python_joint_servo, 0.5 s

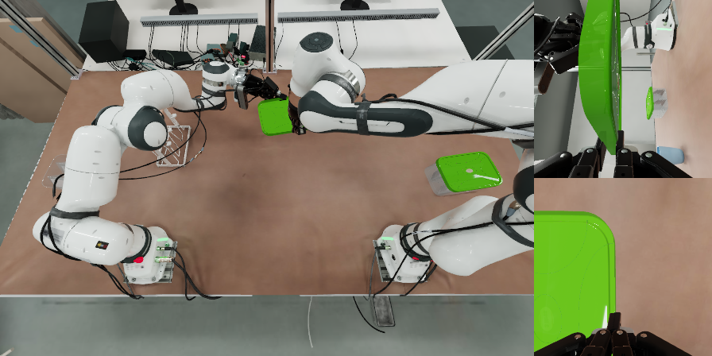R joints 39 6 10 -111 -3 120 130, 388 -80 272, 4 0 -100, -98 -19 -4, 1. L joints -17 62 -16 -61 -76 92 -149, 549 -42 258, -50 -87 2, -1 -2 -100, 15. Camera -53 22 936, 35 1 -94, -1 -100 -1
right.servo_j([0.681, 0.110, 0.177, -1.946, -0.055, 2.090, 2.275])
right.gripper.move(0.001)
left.servo_j([-0.301, 1.079, -0.280, -1.066, -1.330, 1.613, -2.605])
left.gripper.move(0.015)

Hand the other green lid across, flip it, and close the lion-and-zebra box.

right.servo_j([0.683, 0.111, 0.176, -1.939, -0.053, 2.093, 2.273])
right.gripper.move(0.000)
left.servo_j([-0.308, 1.078, -0.276, -1.052, -1.325, 1.616, -2.618])
left.gripper.move(0.000)
